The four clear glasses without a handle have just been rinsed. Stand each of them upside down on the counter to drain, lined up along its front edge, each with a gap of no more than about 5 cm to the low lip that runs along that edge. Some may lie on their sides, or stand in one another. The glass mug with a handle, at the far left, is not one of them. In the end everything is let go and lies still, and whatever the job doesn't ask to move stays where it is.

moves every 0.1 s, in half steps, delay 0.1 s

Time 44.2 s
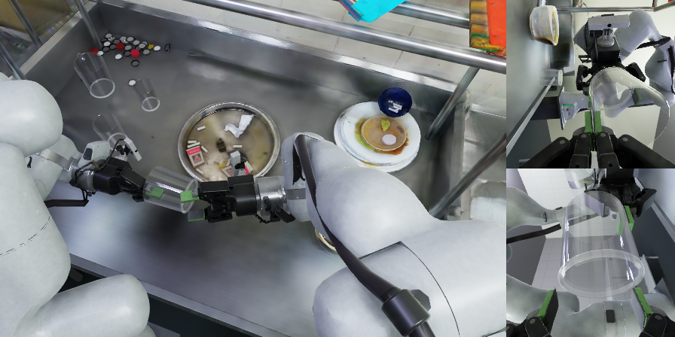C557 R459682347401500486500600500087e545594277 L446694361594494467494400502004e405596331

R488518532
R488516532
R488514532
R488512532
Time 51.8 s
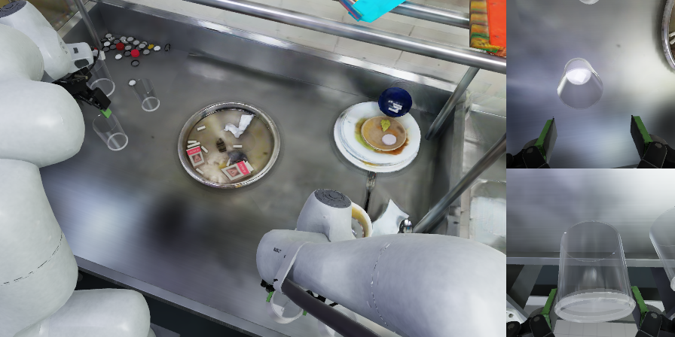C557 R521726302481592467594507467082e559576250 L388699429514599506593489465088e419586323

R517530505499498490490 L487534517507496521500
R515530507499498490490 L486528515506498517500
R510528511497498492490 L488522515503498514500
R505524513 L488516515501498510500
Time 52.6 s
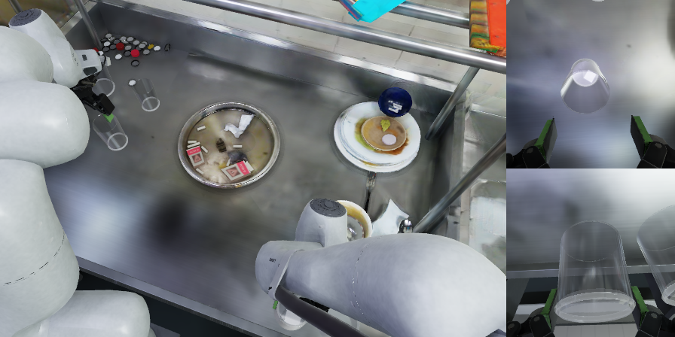C557 R525733300487593466594501466082e555578253 L388703430507599508594497465088e420586323

R490516520 L492512513502498506500
R493510522 L495512510
R491506522 L494510506
R491502522 L496504506
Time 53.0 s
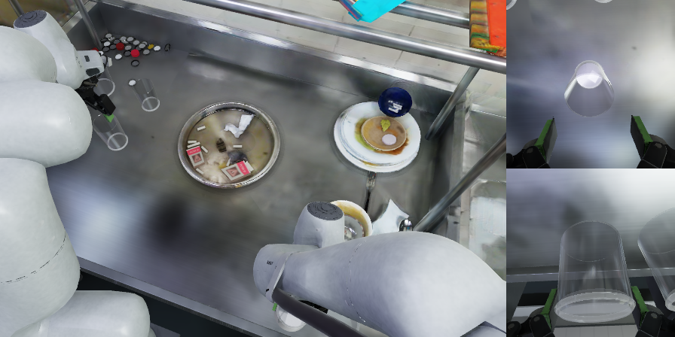C557 R525735299488593466594500466082e554579254 L387704431504599510594500466088e421586324

R489502523 L498500505
R492502520 L499496504
R494504513 L499496504
R497502503 L499496503
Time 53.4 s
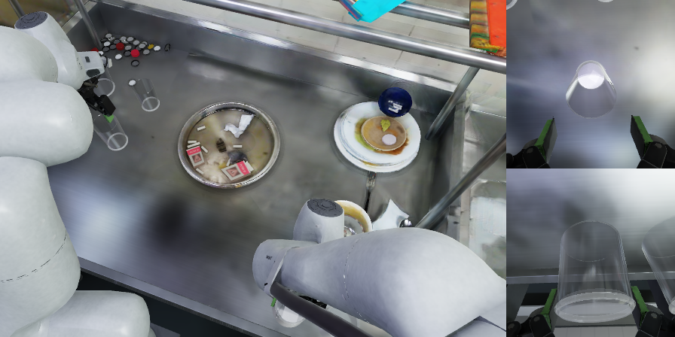C557 R524735302487593466594502467082e553579255 L387705431503599510594500466088e421587324

hold
hold
R501502496
R501502497
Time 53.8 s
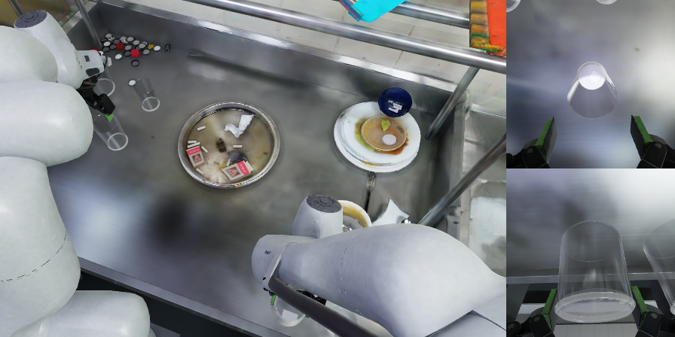C557 R524735303486593465594501467082e552580256 L386704432503599510594500466088e421587324

R501502497
R501502497
R501502497
R501502497
R501502497
R501502497500500500514 L501516504
R501502497500500500506 L503532509
R501502497500500500506 L503554516
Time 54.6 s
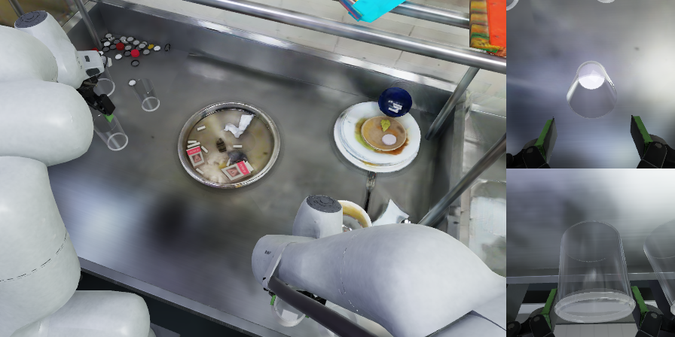C557 R524735303486593465594502467082e552580256 L386705431503600509594500466088e421587325

R501500497500500500505 L503568522
L504568524
L506560523
R500496500 L507548521506500498500
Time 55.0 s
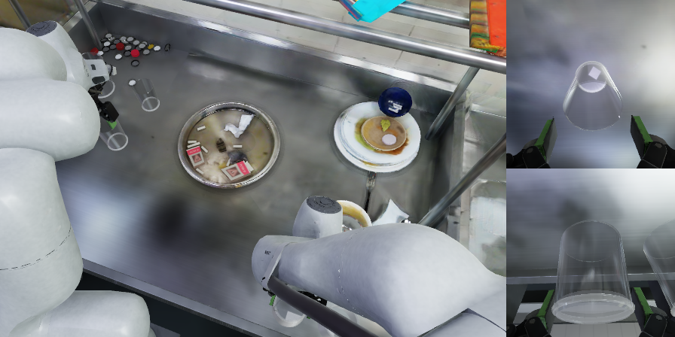C557 R524736302486593465595501467088e552580257 L386714432502600507594500466088e421591329

R500496500 L507536519508498497500
R500496500 L506520517508498497500
R500496500 L507510514507498495500
R500496500 L507502514507498495500
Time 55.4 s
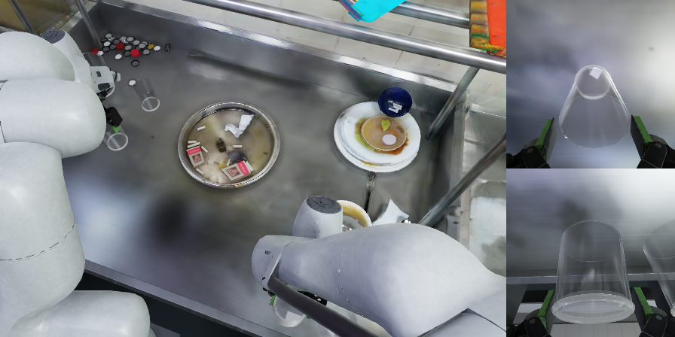C557 R524736302486593465595501467088e552580257 L386719433501600506594501466088e421593333

R500496500 L506500513507498495500
R499478498 L508502512507498495460
R499460496 L508502510507498495460
R498438494 L505504509507500495460
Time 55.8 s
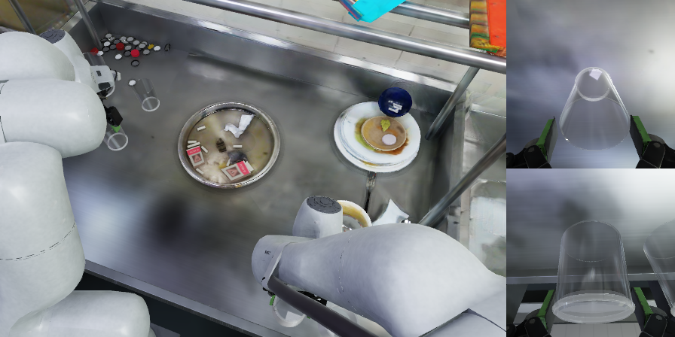C557 R523735302486593465594502467088e553580256 L387719434502600507594501466081e421594333

R502422489 L503498503505500496460
R499406485 L503498503505500496460
R497398484500500500500 L503498501504502499460
R483410493505498513500 L502476499
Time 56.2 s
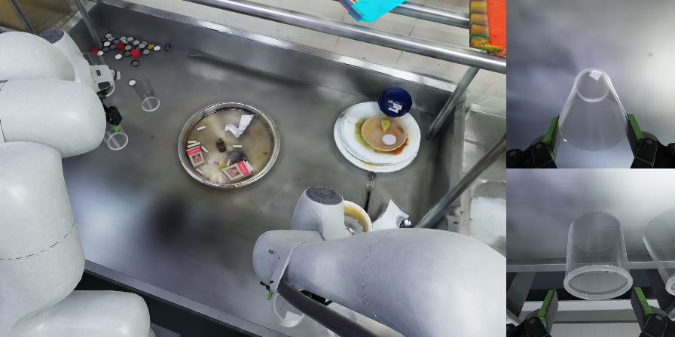C557 R522726303486593466594502467088e558577251 L387719434502600508595500467077e421594333

R471426502507498525500 L503456497
R463446509509496533500 L503426490
R454458514508496540500 L506400481
R458472514507496533500 L507396472
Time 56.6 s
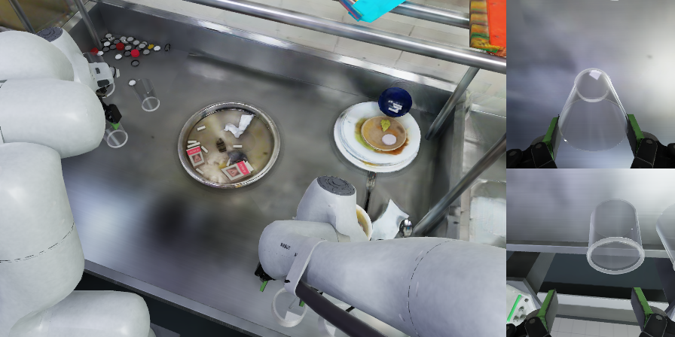C557 R516715306474592470593516467088e566574244 L387716435503600509595501467077e421593332

R451472523511496537500 L516402454496502489490
R439468532513496542500 L525416438491502480490
R431464539514494546500 L542436420484504467490
R429460546516494545500 L556450411483504457490
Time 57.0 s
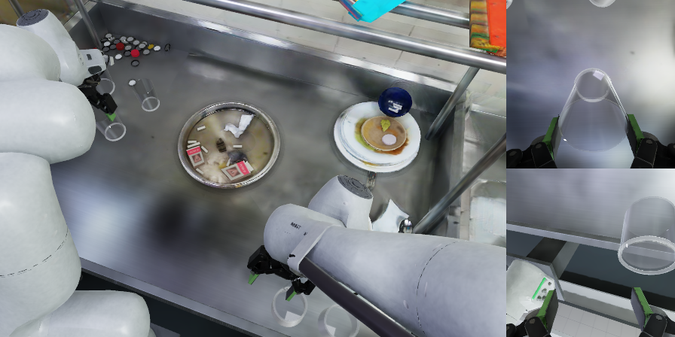C557 R508710309455586474588537470088e567574243 L389705432508599507594494467077e420588326

R448470539511496532500 L547464429490506465490
R446472540509496533500 L552466429489506463490
R440474540509494537500 L560466424488506460490
R449482537506494530500 L555468432490506465490
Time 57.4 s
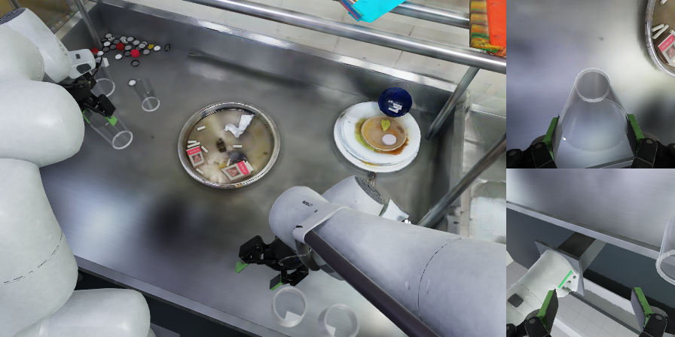C557 R499704313439576480579556474088e567574244 L395701422526596498591474468077e418586323

R449486541509494531500 L555464428491506463490
R441484548510494535500 L562462421490504459490
R449488541508494529500 L554464430492504465490
R448488546509494531500 L557462425491504463490
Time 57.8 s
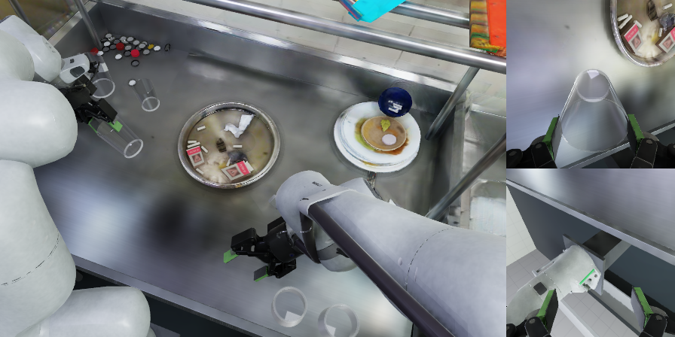C557 R491700317426565482567571478088e564575246 L402700414543590490585456470077e417586322

R443484549510494535500 L562460421490504459490
R452488544508494529500 L555464432494504464490
R451488547509494531500 L557462427493504462490
R446484551511496537500 L562460421492502458490
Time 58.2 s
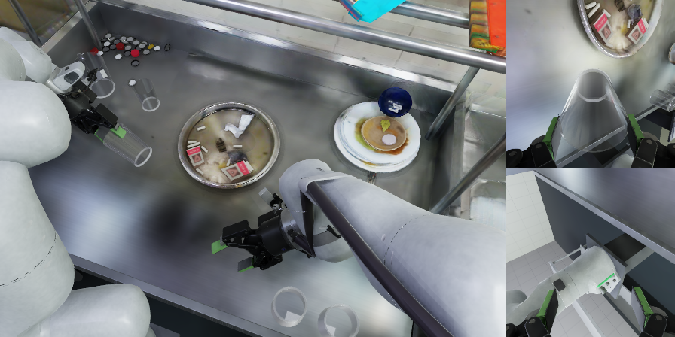C557 R483696321416552484555582483088e560577251 L409698405558580484576440473077e415585321

R454488546511496530500 L554462430492502465490
R453490548511496532500 L557462427491502463490
R446486551511496537500 L562460421490502459490
R452490544509496531500 L555462434494502464490
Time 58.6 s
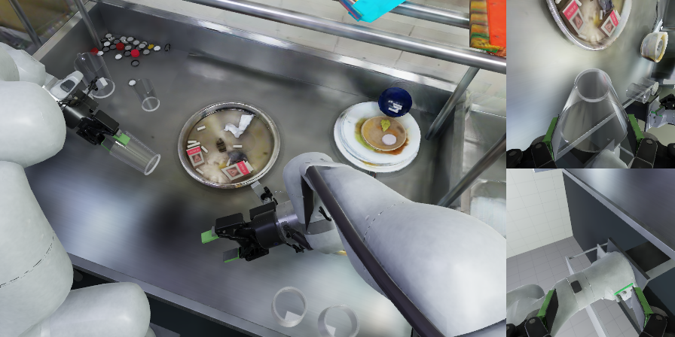C557 R475691326408538486539591488088e555579256 L416695396570568478564426477077e413585320

R449492548511496532500 L556464430493502462490
R441488550513494536500e459546571 L560462424489500457490
R451490542511494530500e469540564 L552466435491500463490
R450492545509496533500 L555468432491500461490
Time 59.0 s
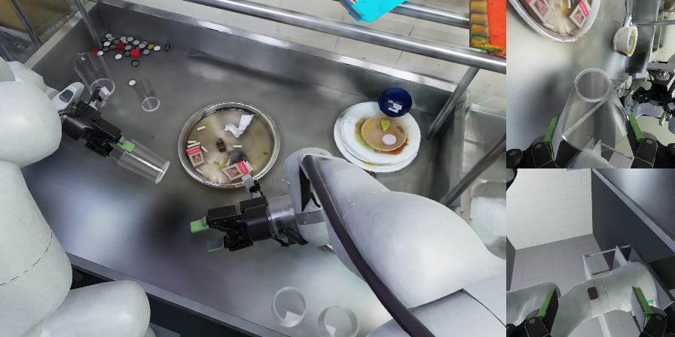C557 R468687331403522486523597493088e550583262 L423692387581553473550415482077e412585320

R447488548510496535500 L558468429489500457490
R456492539508496529500 L551470440491500463490
R461498535508496523500 L553472435490500459490
R468502530507496519500 L553470435489500457490
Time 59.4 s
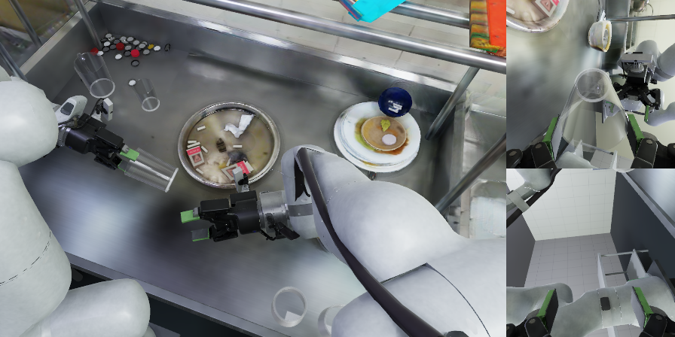C557 R461684335401507486508600498088e547588269 L430690378588537470535407488077e411586320

R475500526506498517500 L549470440491500461490
R484504520504498511500 L544472444492500465490
R493508515501498508500 L540472450493498468490
R496508512 L537472455494498470490
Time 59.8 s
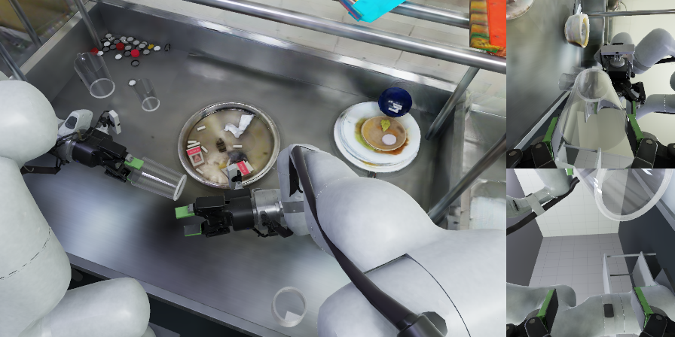C557 R458683337401501485501600500088e545590272 L436688370592521467520402494077e410587322

R498508511 L533472461495498472490
R498508511 L529474467496498476490
R497510510 L521476474497498480490
R496508508 L517476477498498482490
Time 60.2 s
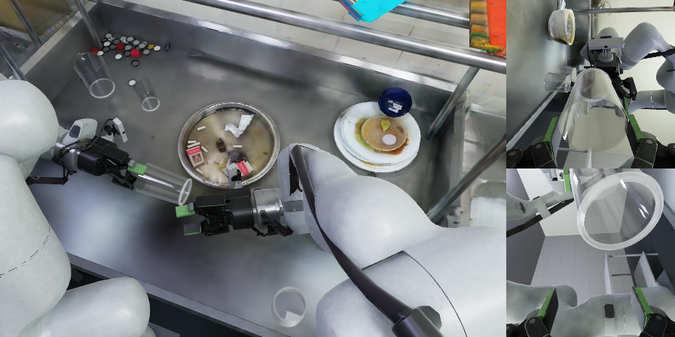C557 R458683338401500485500600500088e544591273 L440687366593511466511401497077e409588323

R497506503 L517476477498498482490
L519476476498496482490
L521476476498496482490
R501496497 L519476476498496482490
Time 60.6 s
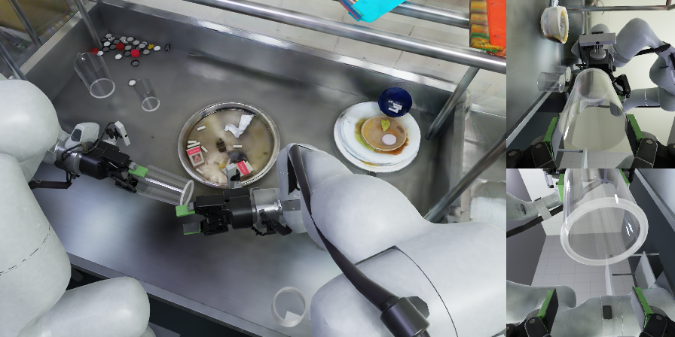C557 R457684339401499484499600500088e543593275 L441686364594506465506400499077e409589324

R501496497 L515478482499496485490
R501496497 L512478485500496487490
R501496497 L509478488500498489490
R501496497 L509478488500498489490
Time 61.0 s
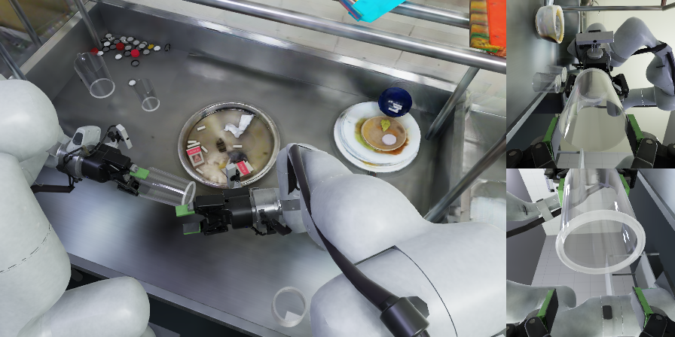C557 R457684339401499484499600500088e543593275 L442686362594503466504400500077e408589324

R501496497 L509480488500498489490
R501496497 L509480490501498491490
R501496497 L507484491502496493490
R501496497 L504488494
R501496497 L502492495
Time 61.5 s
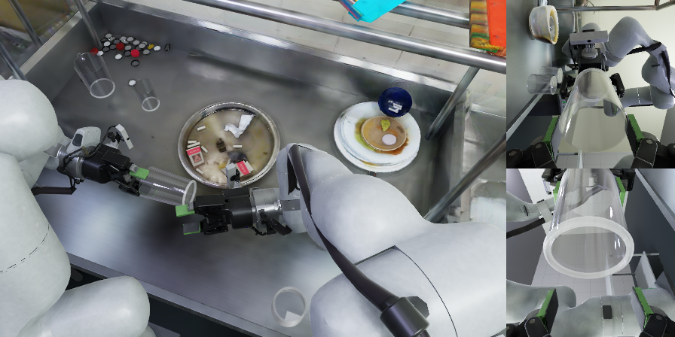C557 R457684339401499484499600500088e543593275 L443684362594500466500400500077e408589324

R501496497 L501492497
L502494499
L502494499
R503502497 L502494499
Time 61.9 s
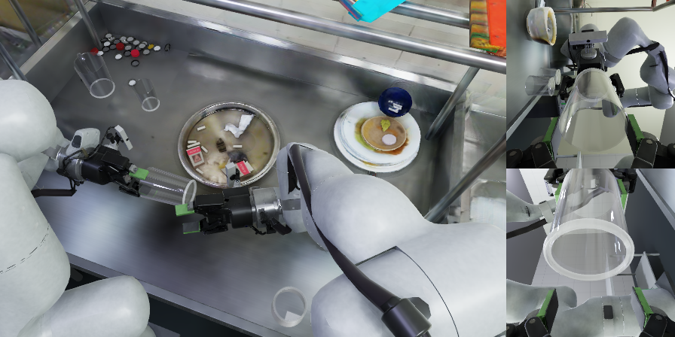C557 R457684339401499484499600500088e544593275 L443684361594499467499400500077e408589324

R503502497 L501496497
R503502497
hold
hold
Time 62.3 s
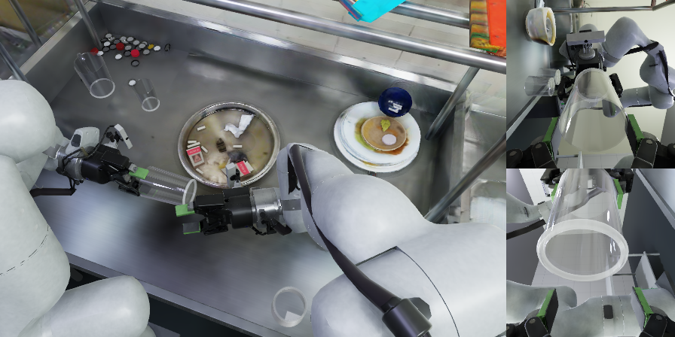C557 R457684339401499484499600500088e544593275 L443683361594499467499400499077e408588323

L498504501
L499506503
L499506503
L499506503
L499506503
L499504503
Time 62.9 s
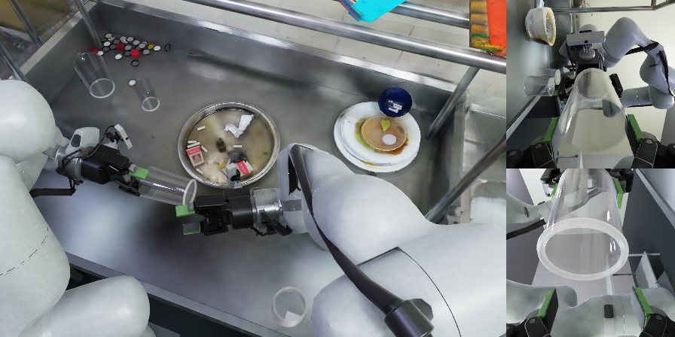C557 R457683339401499484499600500088e544593274 L443683361594499467499400499077e408588323

hold
hold
hold
hold
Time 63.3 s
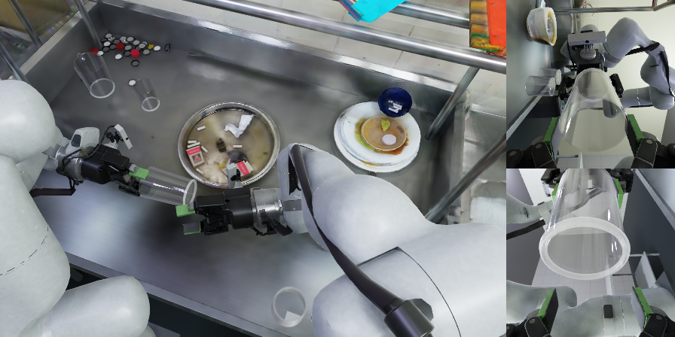C557 R457684339401499485499600500088e544593275 L443683361594500467500400500077e408588323

R503500516
R509498531
R508498548
R504498560
R499502551
R492510549
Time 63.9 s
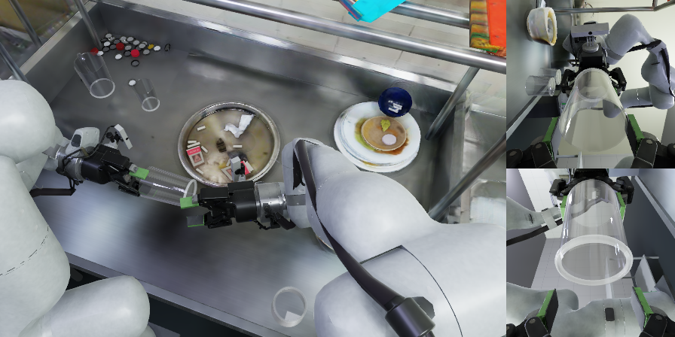C557 R459682344401499487499600501088e544593275 L443683361594500467500400500077e408588323

R488518544499494498500
R487520543499494498500
R488520538499494498500
R489520536498494501500
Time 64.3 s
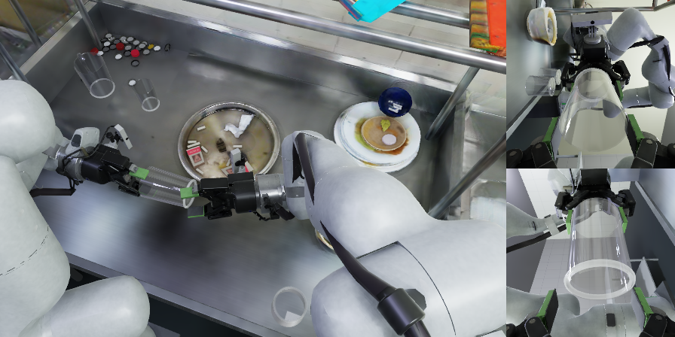C557 R459681349401499487499600501088e544594277 L443683361594500467500400500077e408588323

R490520533498494501500
R490518533498494501500
R490516533498494501500
R492516530498494501500
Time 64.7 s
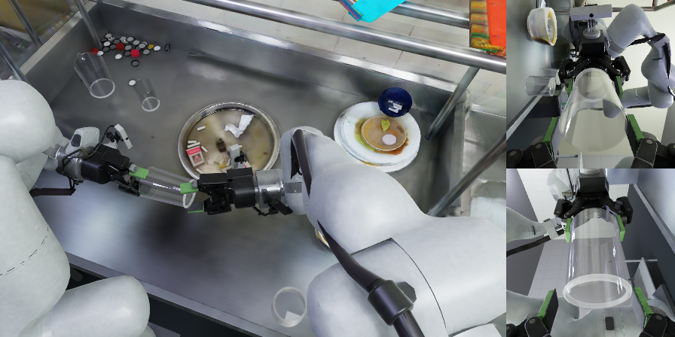C557 R458682352401500487500600501088e543596278 L443683361594500467500400500077e408588323

R491516524498494501500
R493516517498494501500
R494516513498494501500
R493514511498494501500
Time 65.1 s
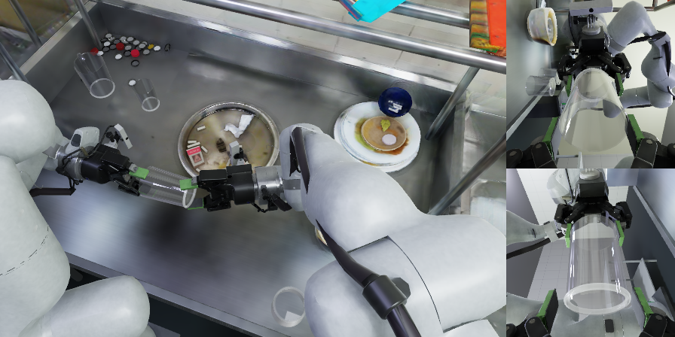C557 R458682354401500487500600501088e543597279 L443683361594500467500400500077e408588323

R493514511498494501500
R494512508499494503500
R496510506499494503500
R498506501
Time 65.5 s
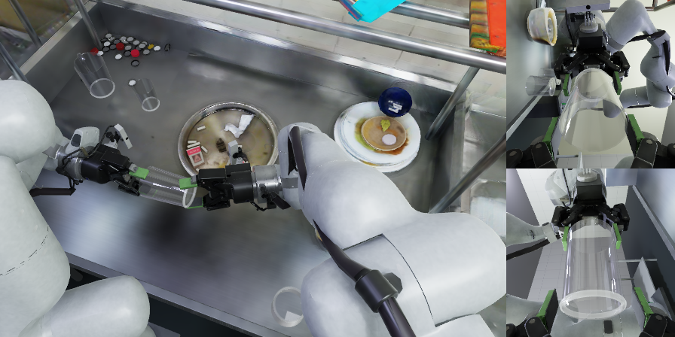C557 R457683355401500486500600500088e542599281 L443683361594500467500400500077e408588323

hold
R501496496
R501492496
R501492496
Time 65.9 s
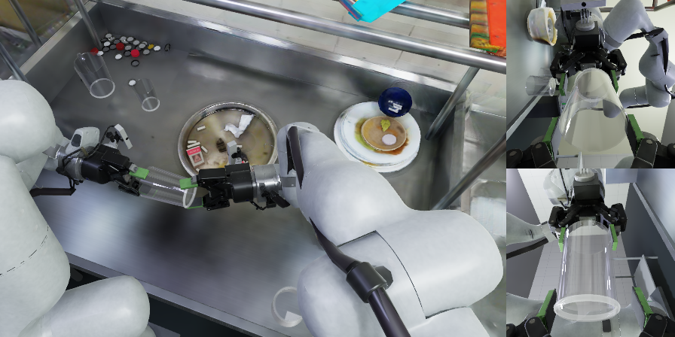C557 R457684356401499484499600500088e542601283 L443683361594500467500400500077e408588323

R501494496
R501494496
R503494497
R503494497
R503494497
R501496497
R501498496
R501502496
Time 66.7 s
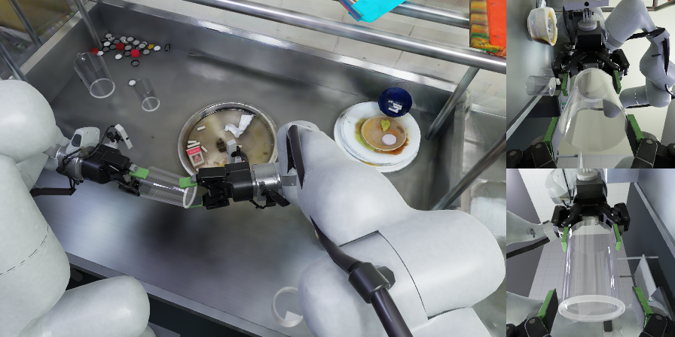C557 R457683356401499484499600500088e542600282 L443683361594500467500400500077e408588323

R502504495
R503504497
hold
hold
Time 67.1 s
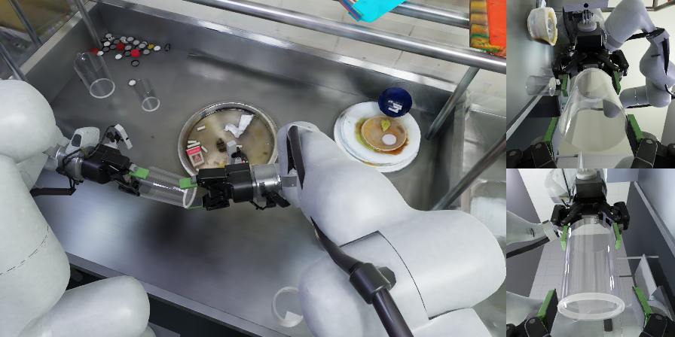C557 R457684355401499484499600500088e542600282 L443683361594500467500400500077e408588323

hold
hold
hold
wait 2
R498500501502500499460
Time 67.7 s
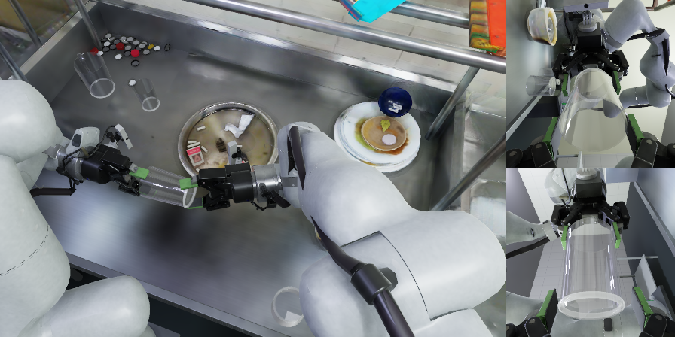C557 R457683355401499484499600500088e542600282 L443683361594500467500400500077e408588323

R498500501502500499460
R498500501502500499460
R498500501502500499460
R497504499500500500460
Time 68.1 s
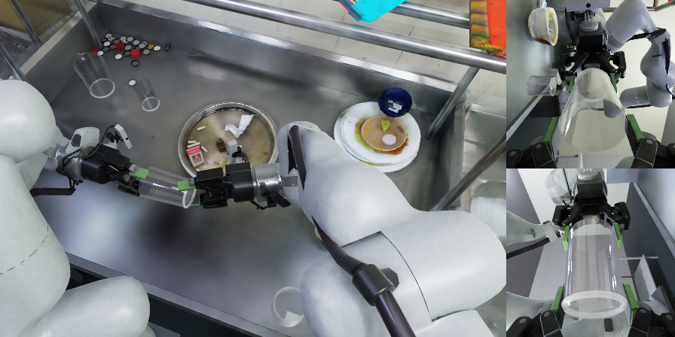C557 R458683355401499484499600500068e542600282 L443684361594500467500400500077e408588323

R497504499500500500460
R497504499500500500460
R497504499
R497504499
R497504499
R497504499
R497504499 L501498497499502498514
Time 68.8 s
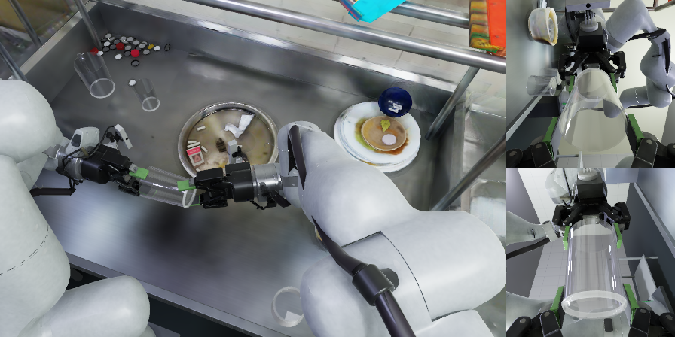C557 R458683355401499484499600500068e542600282 L443684361594500467500400500077e408588323

R497504499 L501498497499502498511
R514504493 L480498505499502498511
R532504489 L460502512500500500506
R545506482498500494490 L437508531501500504500
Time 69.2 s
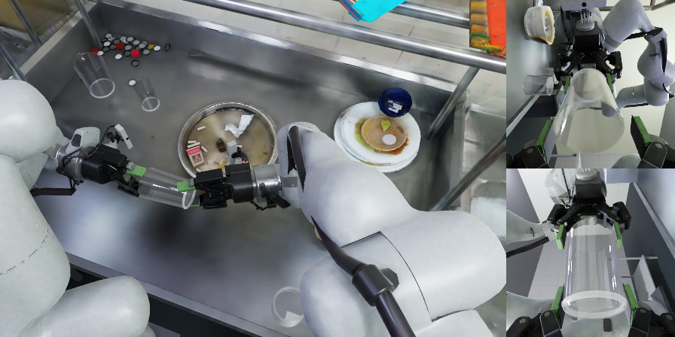C557 R457683355401499484499600501068e542600282 L443682361594498466498400500088e408589323

R555512476494502487490 L418510544505498507500
R560520466491502475490 L422514567509498520500
R555514462489504468490 L433526583511498532500
R536494470491502474490 L456530568509500531500
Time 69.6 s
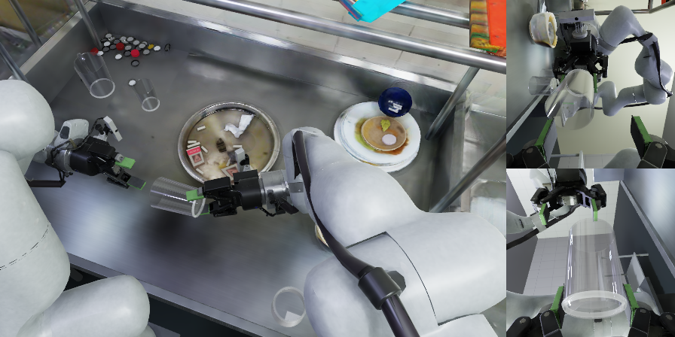C557 R463690352401508485508600499068e543598280 L435681367595501468501400498088e406591325

R527484469488502472490 L466536573511500537500
R525486468488502470490 L471544580512500540500
R526490470486504473490 L473546581513498542500
R527494467486504471490 L474544590515498543500
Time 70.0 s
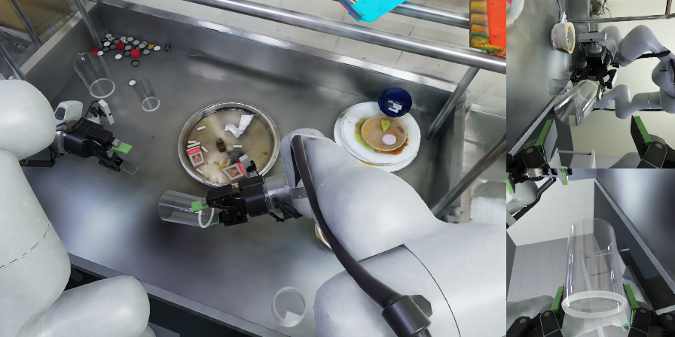C557 R467694347404524485524597496068e545592274 L431682378594515469514401493088e407591326

R531498466485506469490 L472542595516498545500
R528496471486506471490 L470540589515498543500
R527494469486506471490 L468538592516498545500
R529494469486506471490 L465538595516496545500
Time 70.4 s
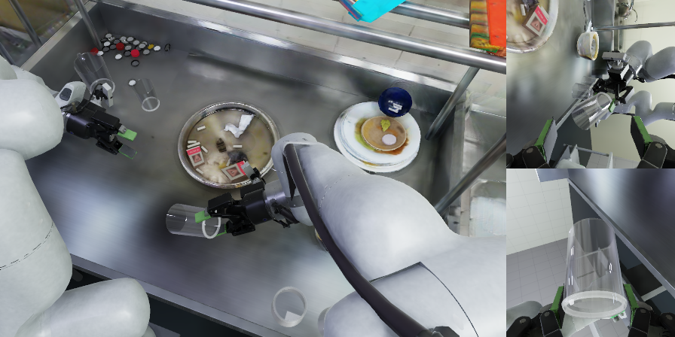C557 R471699342409539485541591491068e546588269 L429685390590533471530406486088e409591327

R528492471488504472490 L466536590515496543500
R528494471488506470490 L463536595515496543500
R528496471487506469490 L463536600516496545500
R524494472486506473490 L463536595514496542500
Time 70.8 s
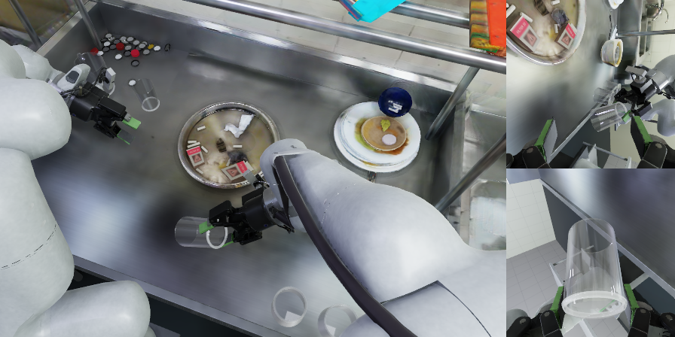C557 R475703337417554483556582487068e547585264 L427687402583550474546414480088e411591327

R524494471486508473490 L461536600515496543496
R526498470486508471490 L458540606515496543500
R527496474488508470490 L460538603514494542500
R526496472488508470490 L459538607517494543500
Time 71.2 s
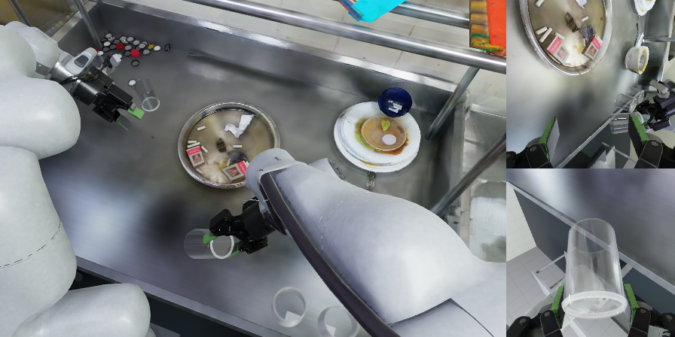C557 R478708332428566481569570482068e548582260 L424689414572566479561425475083e414592329

R526498472487508469490 L456536611518494545500
R524496472488508472490 L458534604516494541500
R524498472488508470490 L457530608516494541500
R526502472488510470490 L455530613517494543500
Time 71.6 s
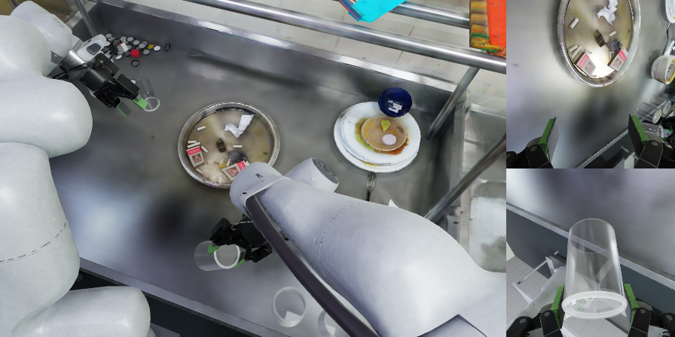C557 R482712327440577478580556479068e548581257 L422692427560578484573438471083e417594332

R523500475488510472490 L455530607518494540500
R524502472488510470490 L454528611519494542500
R526502472489510468490 L451528615520494544500
R525500474489510470490 L452524610518494540500
